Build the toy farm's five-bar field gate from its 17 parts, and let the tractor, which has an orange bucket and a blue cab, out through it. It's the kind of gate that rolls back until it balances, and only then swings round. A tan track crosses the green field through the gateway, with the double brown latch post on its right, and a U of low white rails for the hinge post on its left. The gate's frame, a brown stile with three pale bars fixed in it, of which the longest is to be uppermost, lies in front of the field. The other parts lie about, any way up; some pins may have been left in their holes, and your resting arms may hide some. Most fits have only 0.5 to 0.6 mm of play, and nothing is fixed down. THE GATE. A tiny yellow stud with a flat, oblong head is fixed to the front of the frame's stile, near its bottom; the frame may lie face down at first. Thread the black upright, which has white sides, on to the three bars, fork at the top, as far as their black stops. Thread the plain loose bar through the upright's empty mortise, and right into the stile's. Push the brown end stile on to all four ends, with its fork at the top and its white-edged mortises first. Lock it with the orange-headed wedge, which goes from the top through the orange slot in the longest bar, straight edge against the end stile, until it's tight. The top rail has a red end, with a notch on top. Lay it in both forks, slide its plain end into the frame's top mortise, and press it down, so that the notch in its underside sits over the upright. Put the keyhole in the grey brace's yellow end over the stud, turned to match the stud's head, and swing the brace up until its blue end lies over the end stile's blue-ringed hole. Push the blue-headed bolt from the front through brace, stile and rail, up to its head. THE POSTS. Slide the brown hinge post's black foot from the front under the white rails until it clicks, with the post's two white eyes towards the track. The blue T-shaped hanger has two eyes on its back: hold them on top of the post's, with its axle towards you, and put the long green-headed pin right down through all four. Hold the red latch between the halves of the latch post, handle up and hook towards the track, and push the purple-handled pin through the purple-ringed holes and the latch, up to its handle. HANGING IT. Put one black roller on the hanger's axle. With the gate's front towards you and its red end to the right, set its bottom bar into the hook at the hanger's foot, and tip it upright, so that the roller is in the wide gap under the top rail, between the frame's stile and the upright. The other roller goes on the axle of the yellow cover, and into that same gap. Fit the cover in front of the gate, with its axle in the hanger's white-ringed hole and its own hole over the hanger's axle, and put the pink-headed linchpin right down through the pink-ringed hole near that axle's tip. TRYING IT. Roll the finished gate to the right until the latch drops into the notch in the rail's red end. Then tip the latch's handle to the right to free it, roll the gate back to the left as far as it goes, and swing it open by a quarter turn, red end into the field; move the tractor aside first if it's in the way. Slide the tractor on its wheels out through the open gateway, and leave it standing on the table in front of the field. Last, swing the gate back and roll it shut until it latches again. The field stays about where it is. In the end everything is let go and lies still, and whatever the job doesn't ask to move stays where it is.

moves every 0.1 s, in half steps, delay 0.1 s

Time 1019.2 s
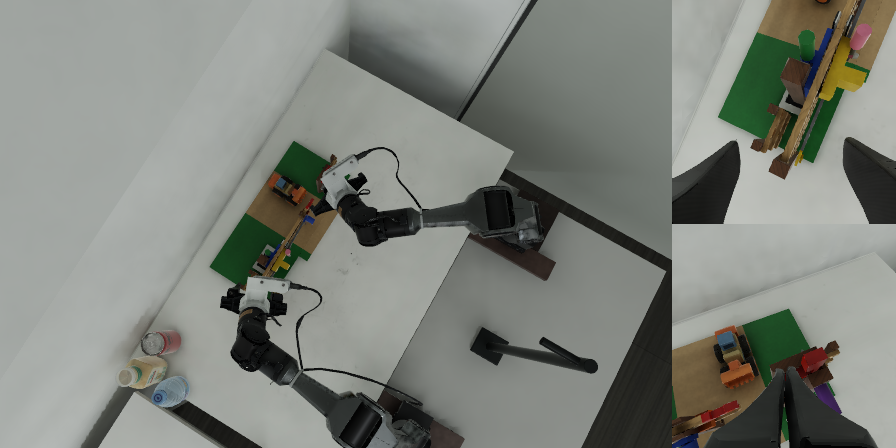C581 R493821323462569561584498555000 L453824262490586550597519487071

L520502534500540523500
L519504533499538522500
L514502524500526516500
L512502521500522512500
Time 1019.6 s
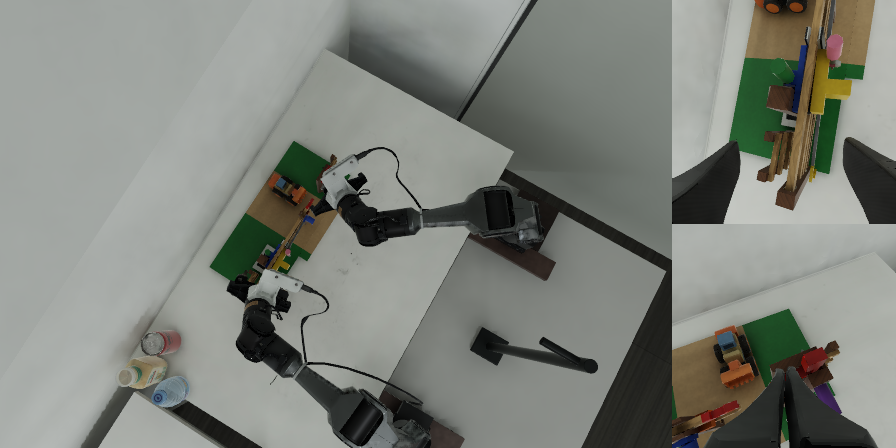C581 R493821323462569561584498555000 L456824267491585552589530466071

L510502517500518512500
L510502517500518512500
L508506518501514509500
L507510517499512505500
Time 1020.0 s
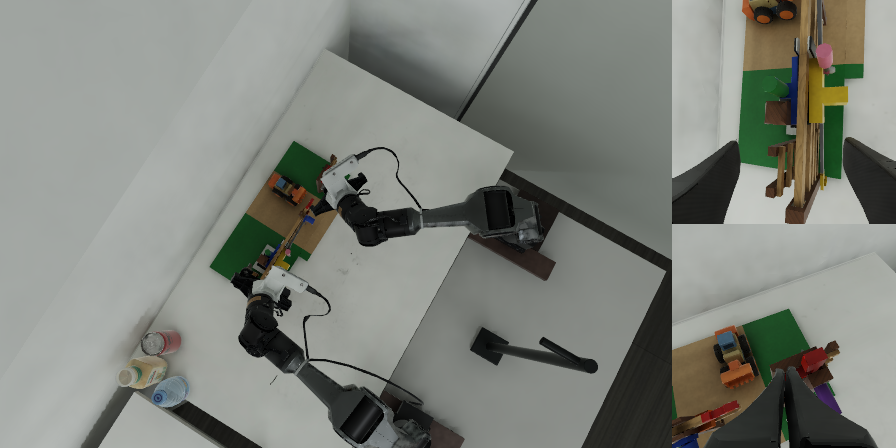C581 R493821323462569561584498555000 L457825270491584553583536457071

L507512517500510504500
L507508512499506503500
L504502507
L504500502
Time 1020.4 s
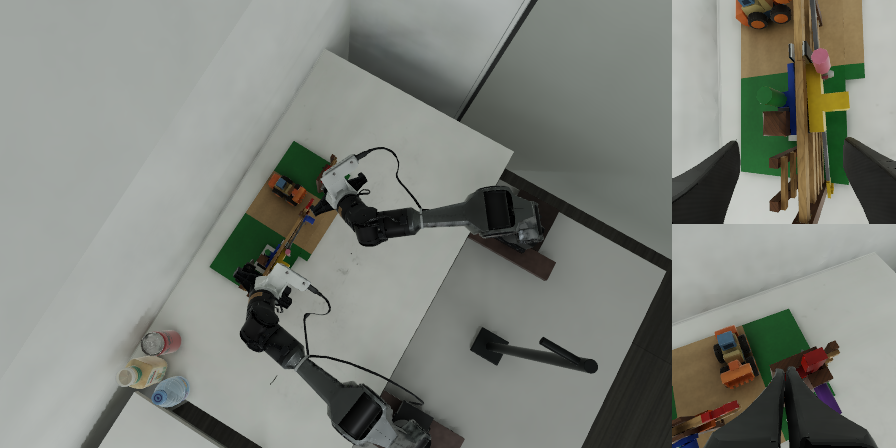C581 R493821323462569561584498555000 L457826272492584553579538453071

hold
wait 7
L500508504502500499495
L502516511502498499495
L502524515
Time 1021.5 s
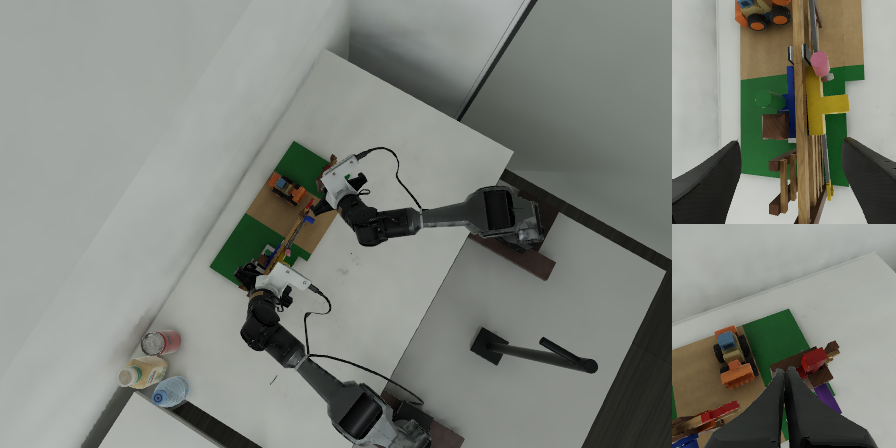C581 R493821323462569561584498555000 L458827272491584554579538453068

L503534517
L502530511
L501528509
L501524509
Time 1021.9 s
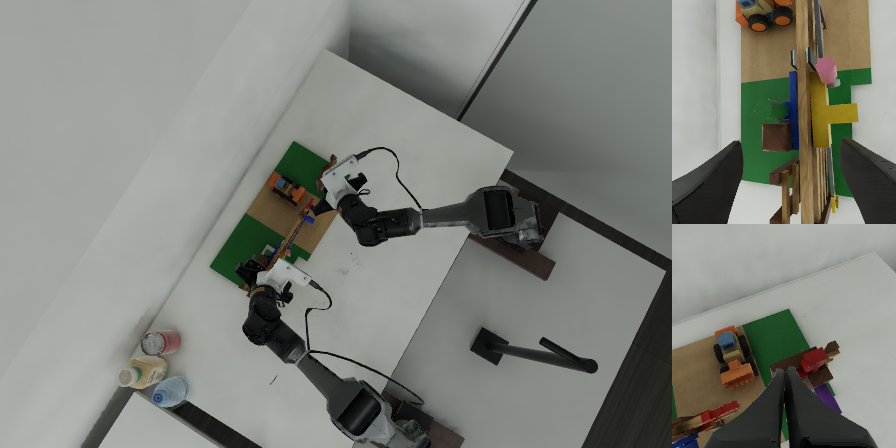C581 R493821323462569561584498555000 L457830275491584554579539453066

L501524509
L501520506
L501518506
L501520506
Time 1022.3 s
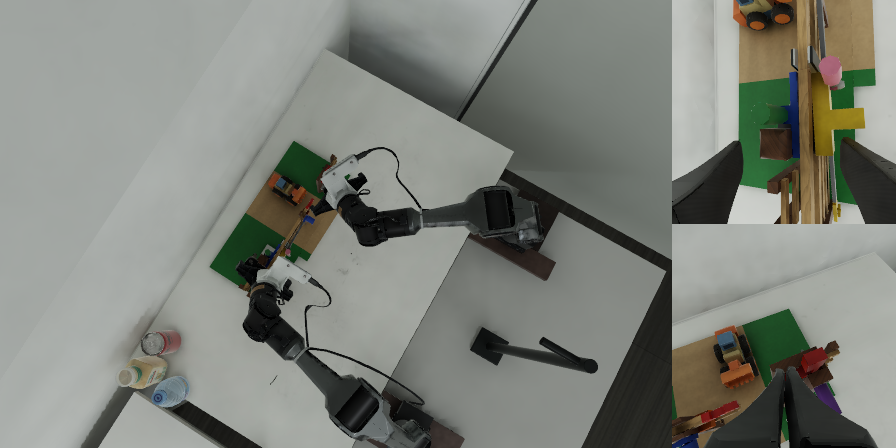C581 R493821323462569561584498555000 L457832276491584554579539453066

L502522508
L502518508
L502514503
L503510501
